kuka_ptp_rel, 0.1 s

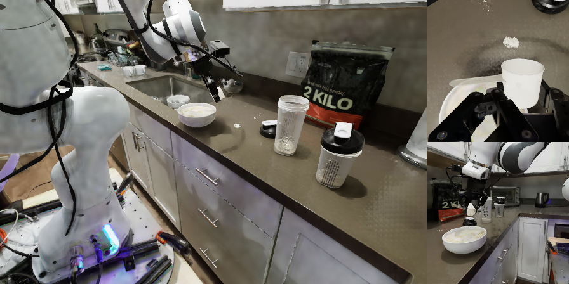R joints 75 -22 -57 -142 -52 139 -96, 512 122 138, 39 -12 -91, -46 -88 -8, 45. Camera -23 -491 408, 56 66 -50, 76 -65 0

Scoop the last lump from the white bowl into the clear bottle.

PTP_REL {A1 -0.34, A2 -0.11, A3 -0.05, A4 0.67, A5 0.54, A6 -0.86, A7 0.49}
GRIP(4.9)
